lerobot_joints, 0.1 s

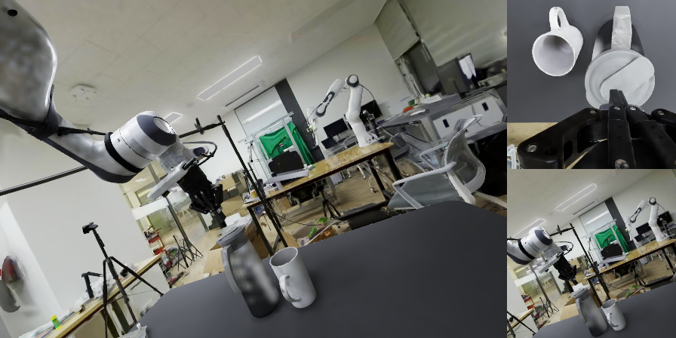R joints -13 22 18 -106 -20 133 21, 663 18 291, 13 -15 -98, 8 99 -14, 0. Camera 204 -303 375, 94 34 0, 31 -84 -44
{"j1.pos": -12.8, "j2.pos": 22.4, "j3.pos": 18.2, "j4.pos": -106.4, "j5.pos": -20.5, "j6.pos": 133.0, "j7.pos": 20.5, "grip.pos": 0}

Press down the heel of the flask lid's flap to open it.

{"j1.pos": -11.5, "j2.pos": 24.7, "j3.pos": 17.0, "j4.pos": -103.6, "j5.pos": -23.3, "j6.pos": 133.7, "j7.pos": 22.2, "grip.pos": 0}
